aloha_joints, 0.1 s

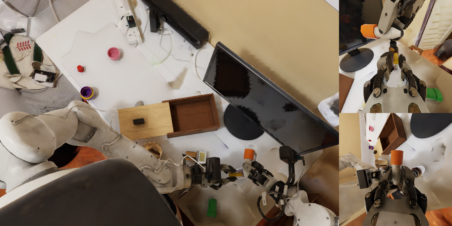R joints -16 -42 7 -79 29 -15 57, 441 -101 173, -3 80 -60, 45 -53 -72, 24. L joints 62 -73 -12 -86 55 34 14, 397 -98 120, 81 -57 -10, -58 -82 1, 13. Camera 200 -2 1041, 17 22 -96, 79 -61 0
[1.079, -1.276, -0.213, -1.506, 0.956, 0.588, 0.249, 0.11, -0.285, -0.731, 0.122, -1.385, 0.504, -0.255, 0.999, 0.20]

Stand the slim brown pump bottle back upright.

[1.079, -1.276, -0.213, -1.506, 0.956, 0.588, 0.249, 0.00, -0.290, -0.731, 0.120, -1.383, 0.501, -0.260, 0.995, 0.00]
